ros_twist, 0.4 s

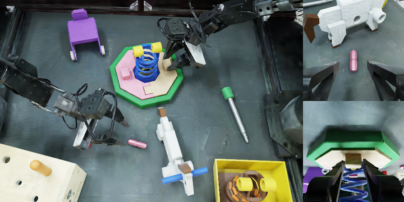R 184 -88 47, -18 61 -77, -96 -28 1, 32. L -49 34 58, -23 -83 -51, -96 26 1, 42. Camera -261 -11 699, 44 -4 -90, 1 -100 5

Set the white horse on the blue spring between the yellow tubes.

right_twist: {linear: {x: -0.014, y: -0.063, z: 0.083}, angular: {x: -0.08, y: 0.06, z: -0.08}}
right_gripper: {position: 0.054}
left_twist: {linear: {x: -0.006, y: -0.032, z: -0.084}, angular: {x: 0.02, y: -0.02, z: 0.00}}
left_gripper: {position: 0.041}
